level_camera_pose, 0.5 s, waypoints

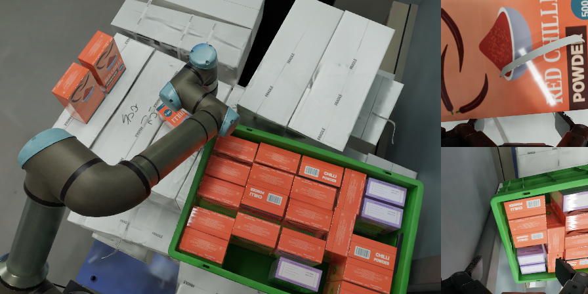R 365 841 -50, 23 88 41, -87 -1 50, 88. L -46 1238 617, 0 100 1, -65 -1 76, 88. Camera 1271, 0 93 36, 100 0 0
R591710237523588541413499550088 L489809404500600501435499576088

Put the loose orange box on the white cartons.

L481810394500600501459499591087
